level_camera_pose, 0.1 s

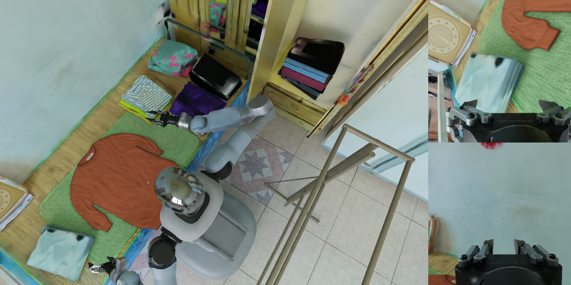R -367 1219 672, -98 3 22, 22 -8 97, 35. L -630 1500 -61, -78 54 31, 61 76 24, 103. Camera 1613, 0 92 39, 100 0 0
R408805418402503522522492597035 L342875235422554531561576524103

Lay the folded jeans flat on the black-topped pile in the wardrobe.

R405806413401502516516492598040 L340877233420553529559579518103
